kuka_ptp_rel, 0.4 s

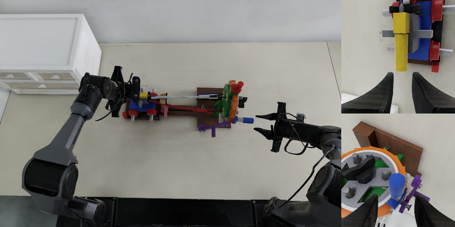R joints -29 91 -38 65 62 8, 294 -263 139, 42 67 -62, -86 8 -50, 37. L joints -12 94 -73 -4 51 85, 382 206 188, 36 -11 -92, -93 5 -37, 18. Camera -11 4 989, 37 5 -93, 2 -100 -4

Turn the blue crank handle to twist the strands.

R: PTP_REL {A1 3.67, A2 2.66, A3 0.54, A4 3.96, A5 -3.40, A6 -2.29}
R: GRIP(38.3)
L: GRIP(17.9)
